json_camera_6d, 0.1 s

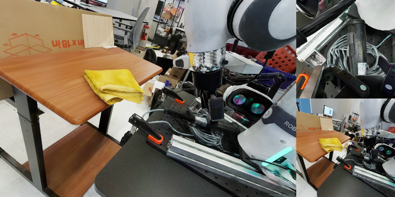R 194 56 460, 25 84 48, -5 51 -86, 88. Camera 253, 30 -81 -51
{"arm": {"position": [0.194, 0.056, 0.460], "rotation": [0.967, -0.194, -0.167, -0.047, 0.507, -0.861], "gripper": 0.088}}

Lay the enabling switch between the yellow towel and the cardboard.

{"arm": {"position": [0.196, 0.069, 0.467], "rotation": [0.964, -0.186, -0.187, -0.067, 0.512, -0.857], "gripper": 0.088}}
